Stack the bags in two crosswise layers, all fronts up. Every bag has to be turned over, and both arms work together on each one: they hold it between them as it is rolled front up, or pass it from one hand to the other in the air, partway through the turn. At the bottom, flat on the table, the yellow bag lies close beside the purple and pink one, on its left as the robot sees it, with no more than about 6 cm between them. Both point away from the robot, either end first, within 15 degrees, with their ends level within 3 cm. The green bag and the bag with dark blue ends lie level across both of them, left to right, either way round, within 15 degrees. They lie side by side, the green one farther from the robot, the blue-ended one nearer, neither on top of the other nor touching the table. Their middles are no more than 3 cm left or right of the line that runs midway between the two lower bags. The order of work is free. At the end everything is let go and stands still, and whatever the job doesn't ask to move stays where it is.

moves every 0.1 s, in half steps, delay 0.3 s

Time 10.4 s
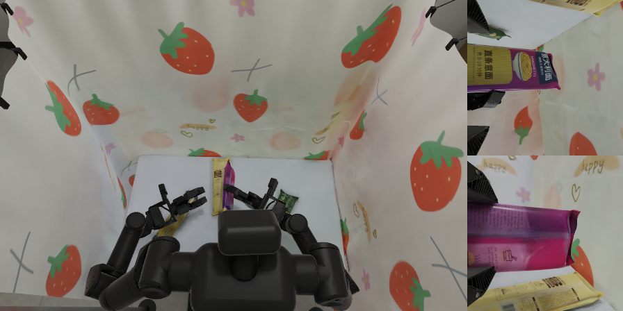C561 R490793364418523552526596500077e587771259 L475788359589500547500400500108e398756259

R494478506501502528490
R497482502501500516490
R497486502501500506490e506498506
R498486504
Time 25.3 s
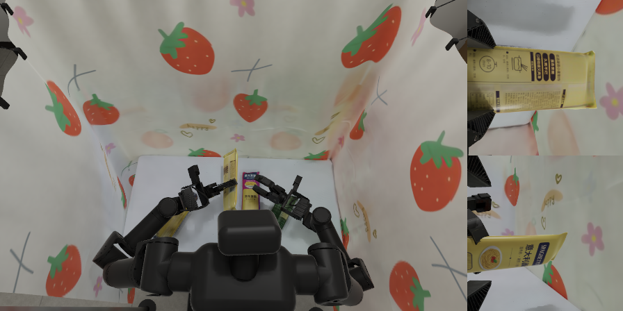C561 R516788373416500554500600501108e599766265 L500798371572550548558418499075e400757277

L516486492500500477490e516514481
L512486493499500479490
L514478496501500471490
L515482493500500474490
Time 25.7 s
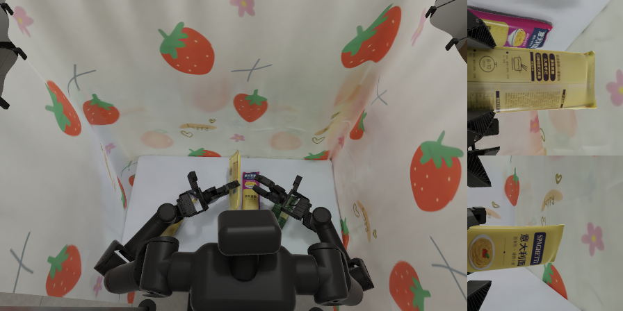C561 R516788373416500554500600501108e599766265 L505795368582532548537407500075e401759272

L514482492499500472490
L515474491499502463490
L513478494498502466490
L507480500499500472490
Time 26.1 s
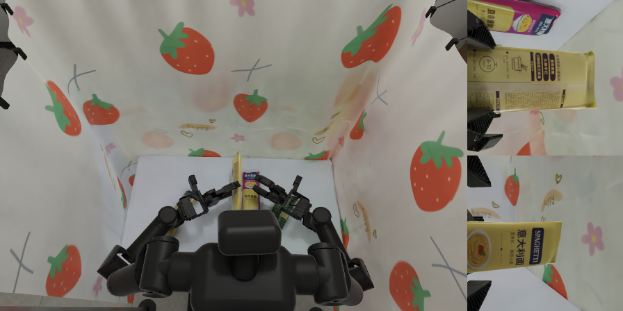C561 R516788373416500554500600501108e599766265 L507792366586516548519402499075e404761271

L504482502501500483490
L502488503
L502488503
L504486502
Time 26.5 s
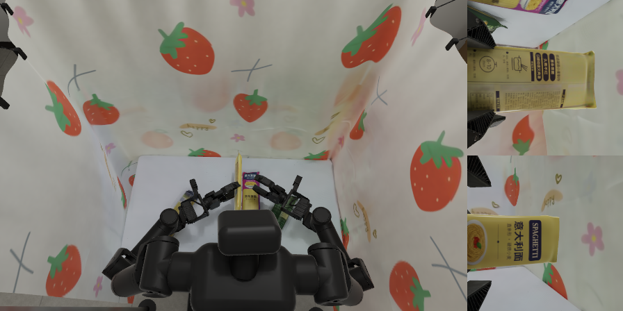C561 R516788373416500554500600501108e599766265 L509790365588501547501400501075e406763270

L503486501
L503486501
L503488501
L501492502
L501494502
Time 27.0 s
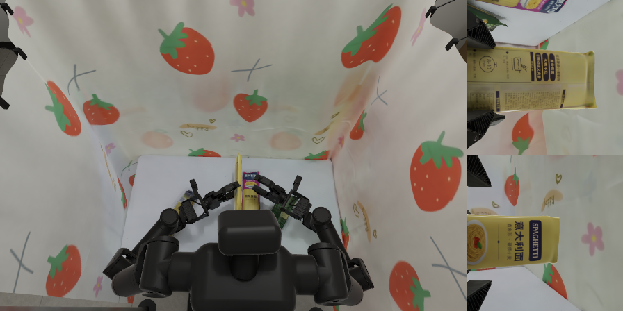C561 R516788373416500554500600501108e599766265 L509790365588500547500400501075e407763270

hold
hold
hold
hold
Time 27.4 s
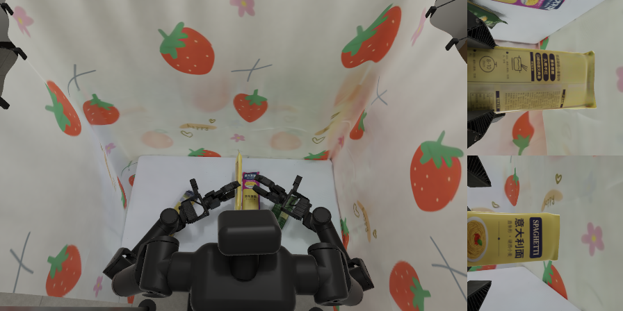C561 R516788373416500554500600501108e599766265 L509789366588499547499400500075e407763270

R486500504
R471502506498500501500
R453500508
R446500507499498498500
R449500505
R455496504
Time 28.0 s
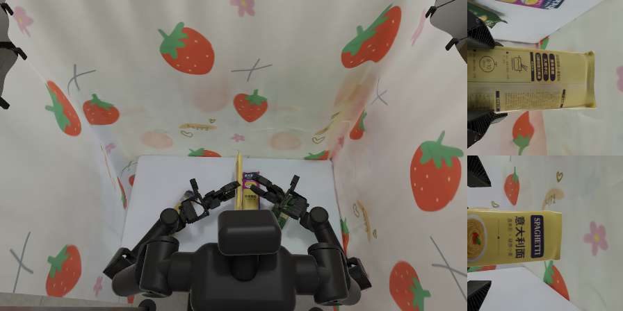C561 R511789374416500554500600500108e596767266 L509789366588499547499400500075e407763270

R469498503501500502460
R478498502501500502460
R489498502500500500460
R496500500500500500472
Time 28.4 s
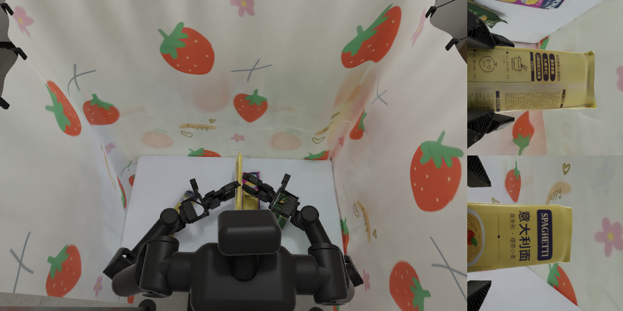C561 R502789375415501553501600500103e592770267 L509789366588499547499400500075e407763270

R500500500500500500484
R500500500500500500483
R500502500500500500483 L499502498501500502534
L497502499501500502534
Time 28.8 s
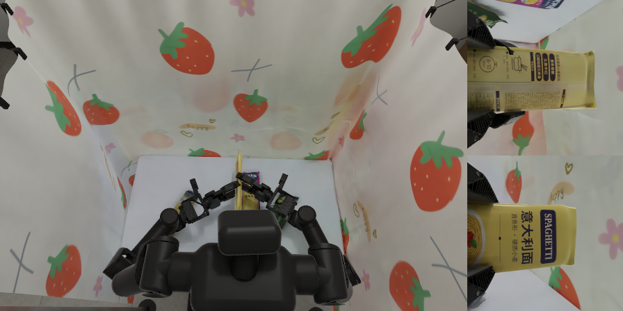C561 R501788375415501553501600500075e590770268 L509789366588499547499400500075e407763270

L481502500498500501529
R502492503 L465508500497500502513
R499494503500500496490 L446510500
R498498501500500488490 L432512500
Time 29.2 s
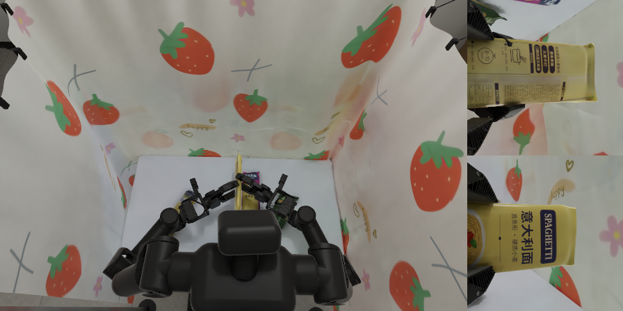C561 R501790375415502553502600499075e590770268 L508787366588498547498400499105e405762270

R498494501501500490490 L442518501
R497498499502500487490 L442516501
R494504499500500481490 L433514499
R494502499500498481490 L429516504
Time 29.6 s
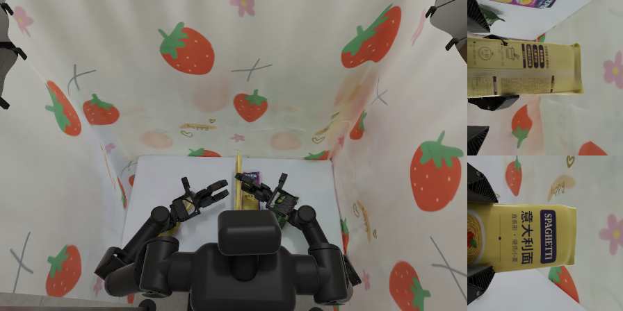C561 R500790375415507553507600499075e591770268 L497786367588498547498400499109e400758270

R492504498500498474490 L428514502
R491508501501500467490 L425512499
R490496499503498482490 L449516501
R490500499502498480490 L458516500
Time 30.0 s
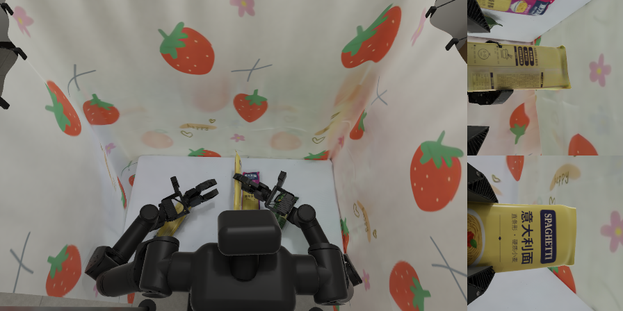C561 R500793375418522553524597497075e591770268 L485785367589497546497400499109e395753270

R493514500499500468490e486506511 L450512498
R488510500501498464490e480506517 L443514502
R484506501502498466490 L449514501e492490498
R485510502502500466490 L457514498e493492497
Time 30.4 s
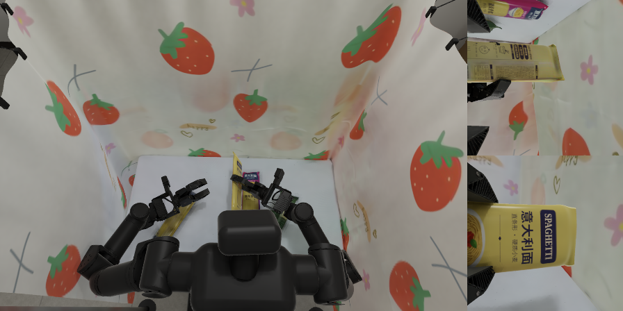C561 R499796375424539552544590496075e590770270 L475784367589498546498400499109e391749271

R484512501501498467490 L461514501
R486516499501498467490 L467516499
R488518503501498464490 L469514500
R487520501500498465490 L474512500
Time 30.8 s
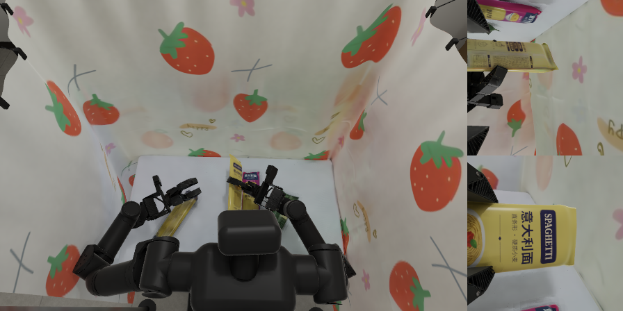C561 R498801374437559551566575496075e586771275 L467784368588498547498400499109e389746271

R485522502500498465490 L476512499
R489528502501498464490 L480514498
R487528501501498464490e477492547 L480514498
R489530502499500463490e475490551 L483514499
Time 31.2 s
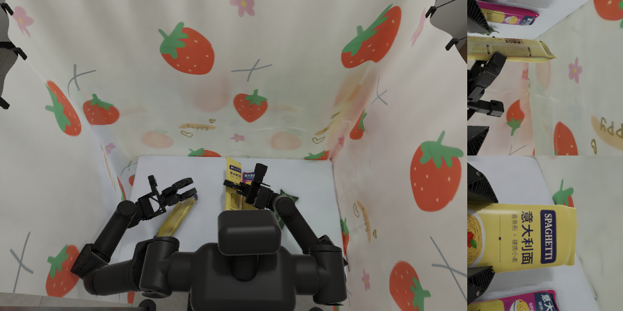C561 R497807374455574551584554495075e581771282 L462784368588498547498400499109e388744272

R490530504500498462490 L481512500
R492532502501498464490 L483512499
R494536501500498462490 L483512499
R494538501499498463490e457484545 L482514497
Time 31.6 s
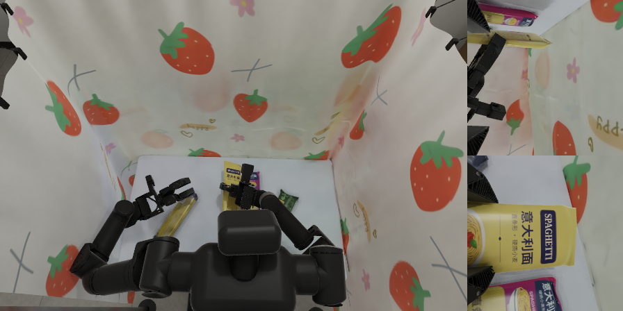C561 R496814374477583550595529495075e574770290 L460784368588498547498400499109e387744272

R492538502500498465490e458480547 L480514498
R496538505502500477490 L486514499
R495536503502500492490 L493512500
R501534502 L494512499
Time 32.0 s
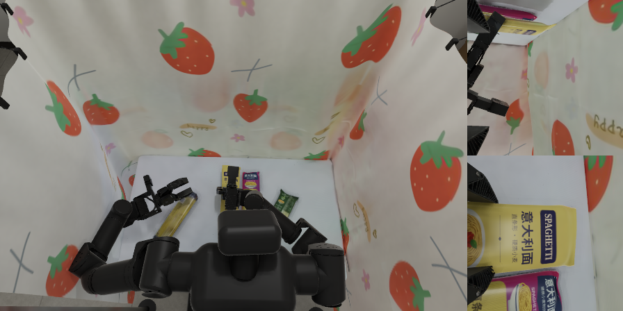C561 R496822374499587549600504496075e566768296 L458784368588498547498400499109e387743272

R503528501e507494512 L493512497
R502522499e509492515 L495514496
R508516505 L495514496
R506512506 L496510498
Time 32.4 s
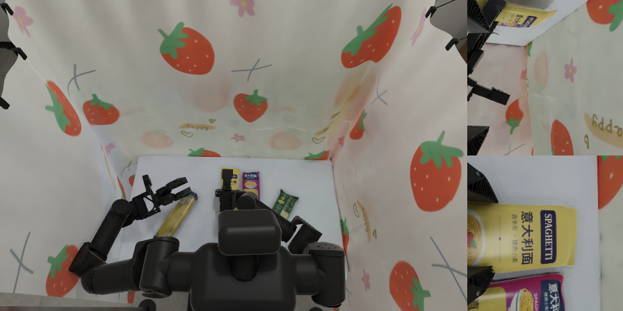C561 R494829374501587549600502496075e564767299 L457784368588498547498400499109e386743272

R505512504 L497506499
R503510505 L499504498
R502510503e506492513
R501508502e508490516
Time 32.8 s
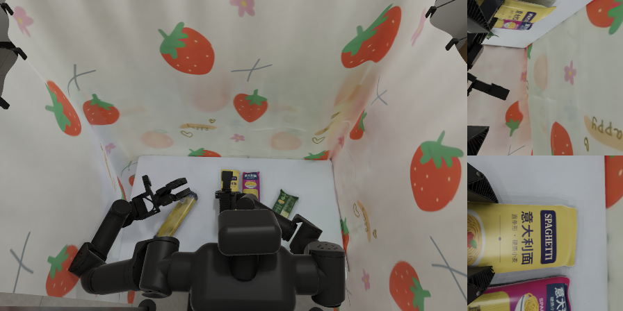C561 R495832374501587549600501496075e565766300 L457785368588499547499400500109e386742272

R506504506501500497517
R508502505501500497517
R507502503501500497515
R507504500501500497507
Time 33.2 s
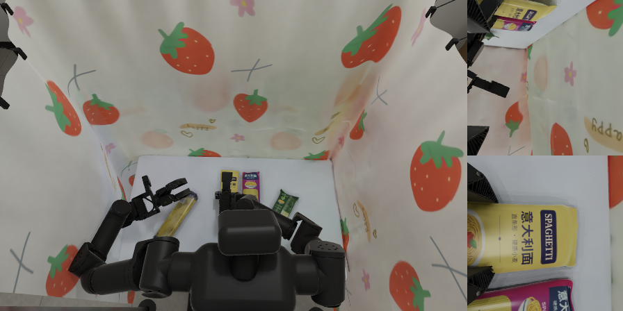C561 R494834374501587549600501496076e565766302 L456786368588500547499400500109e386742272

R507504500
R506504499
R506504499
R504504500
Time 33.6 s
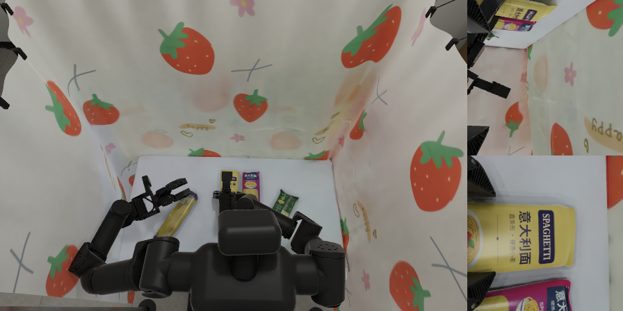C561 R494834374501587549600501496091e565765302 L456786368588500547499400500109e386742272

R503502501
hold
hold
hold
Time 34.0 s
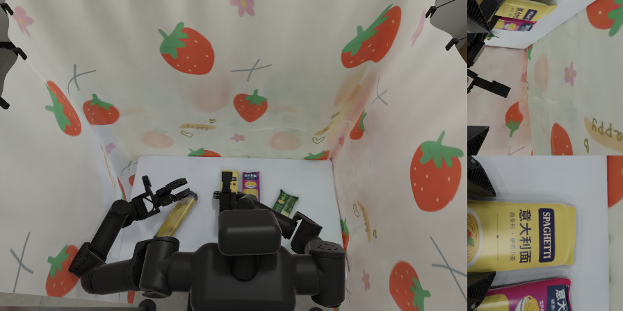C561 R495834374502587549600500496091e565765302 L457786368588500547499400500109e386742272

R500484500
R500468500
R504444500501504502500
R512430497501510502500
R508448498502508503500
R522464486502512503500e526496500 L515502498
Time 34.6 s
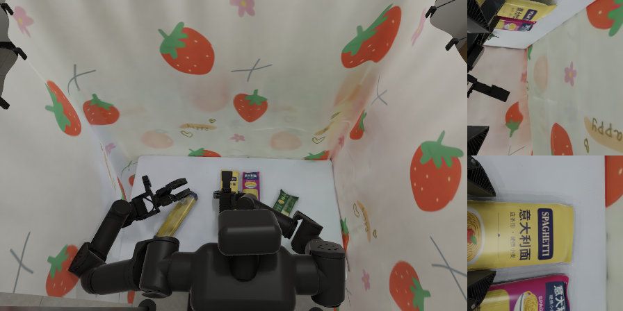C561 R496828374503587549600499495091e567765302 L457786368588500547499400500109e386742272

R547468473498518501500e541498494 L532502495
R551466473500518500500 L540498492
R555476471501516502500 L551500487
R584480476505514492500e581368612 L564500486
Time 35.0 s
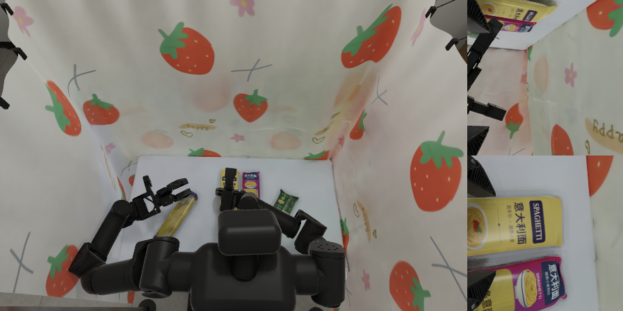C561 R502819371508587549599500485091e573761306 L459786367588500547500400500109e387743271

R590486478504512491500e557394570 L571500482
R543488490504504495500 L542498488
R538494486503504498500 L543500490
R549498472501508502500 L558502490
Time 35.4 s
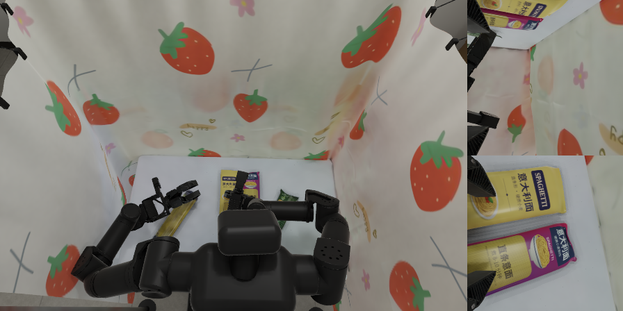C561 R514816364513587547596500472091e585746319 L471787365588500547500400500109e389747269

R563500468500510500500 L575500480
R541500479500506500500e520470509 L550500486
R541502479499506498500 L551500487
R550502474502508499500 L561502488
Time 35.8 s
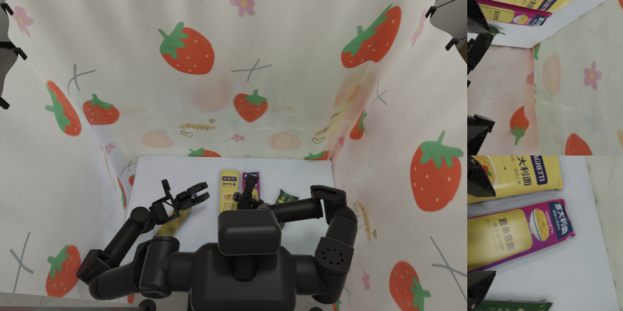C561 R523816359516587547594501467091e592739321 L482787363588500547500400500109e393751267

R562508467500508500500 L576498482502502499500
R541506475 L551498487
R540508478500506500500 L550498490e531528490
R548510471500510500500e525492487 L562502490e539532488
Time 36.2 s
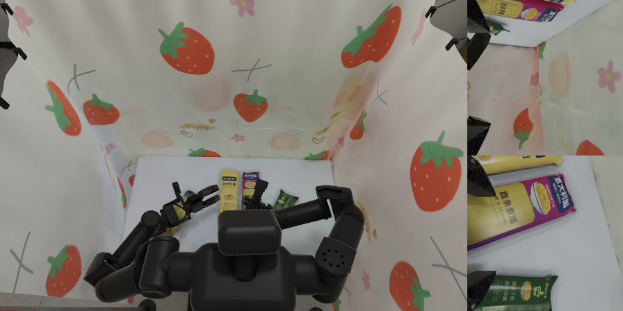C561 R533816354518587546593500462091e597736320 L494788360588501547501400500109e398756265

R558516464497510499500e530490484 L570496485
R540508478500506500500 L549498488
R533510482 L541498491
R528514480500504500500 L538500493
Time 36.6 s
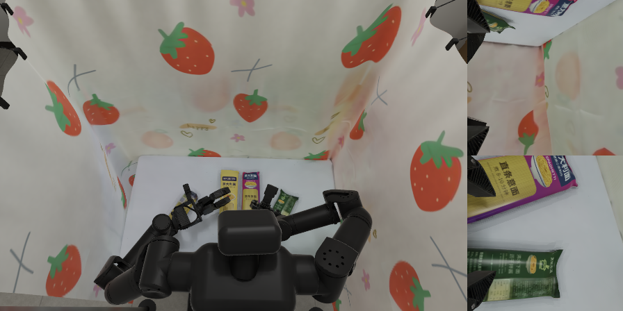C561 R543818349521587545590500457091e603734317 L505789358588501547501400500109e404761263

R528514480 L537496491
R521510485e507490500 L530498496
R519508488498502501500e505488504 L524498497
R513504494 L520498497
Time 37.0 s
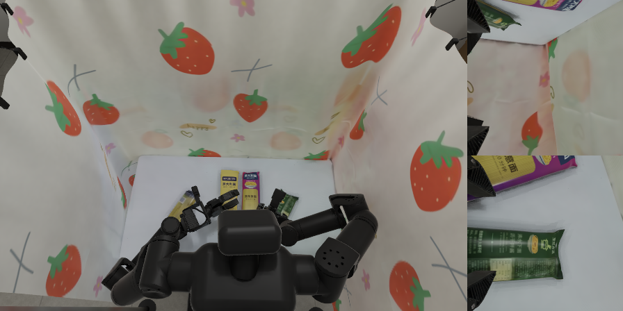C561 R549821346523586545589500455091e607734314 L513789356589500546500400500109e408764262

R510504494 L517498497
R510504494500502500500 L515498498
R509504492 L515498498
R509504492e497492507 L513498499
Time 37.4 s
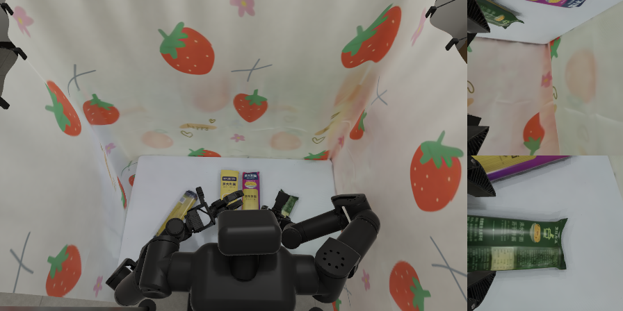C561 R552822344523587544589500454091e608732314 L517789355589500546500400500109e411766262

R507504493e495490510 L513498499
L509498499
L504498500
R496500500
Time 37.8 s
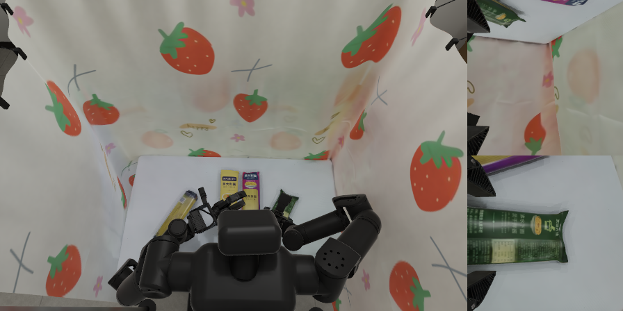C561 R555823343524587544588500453091e609732314 L519789355589500546500400500109e412766262

R496500500
hold
hold
hold
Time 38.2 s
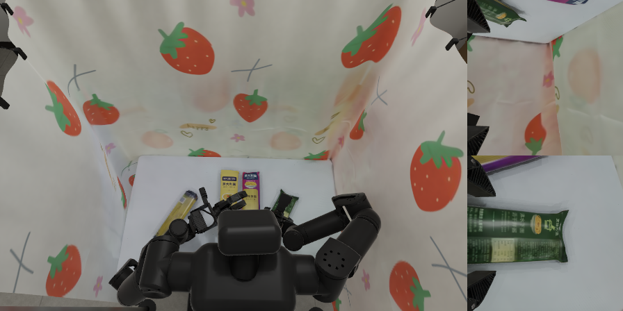C561 R555823343524587544588500453091e608732314 L520789355589500546500400500109e413767262

hold
R498516501500504500500
R497532502500508500500
R497542499
R499546498
R501538497
R503528498
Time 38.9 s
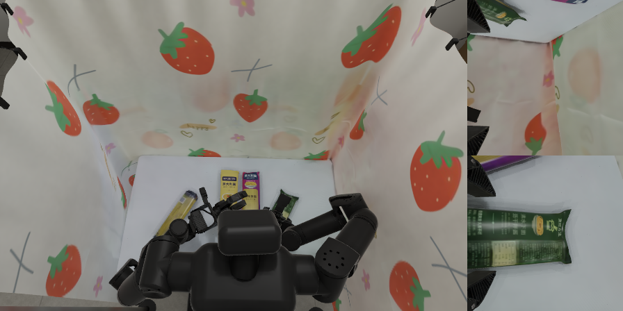C561 R554828344524587544587501450091e606734315 L520789355589500546500400500109e413767262

R502516499500500500466e487498513
R503508498500500500466e486492516
R501500502501498497473
R501500502499500498484
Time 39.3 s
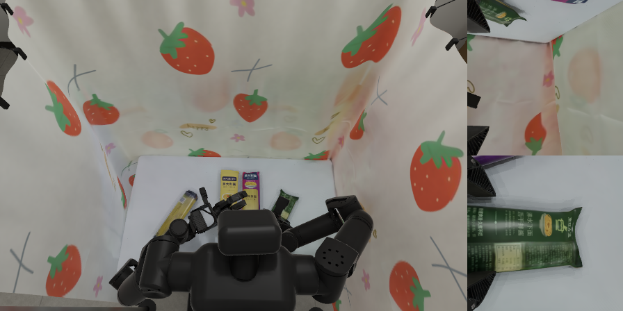C561 R554834343525587543586501450085e604737315 L520789355589500546500400500109e413767262

R501496502500500500484
R502494503500500500484
R502474503
R500454504
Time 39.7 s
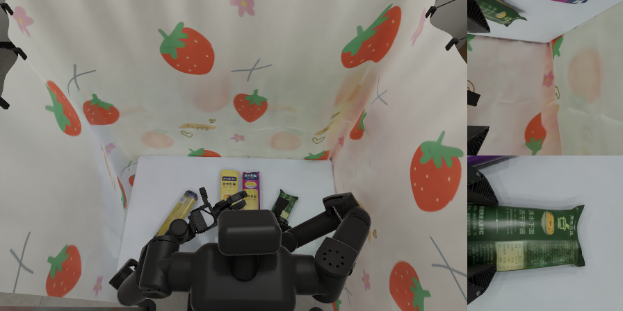C561 R554834343525587543587500450074e602736317 L520789355589500546500400500109e413767262

R495434508505500504490
R495422508506498506490
R495434510510494517490e538452493
R491448512515490528490e555456471
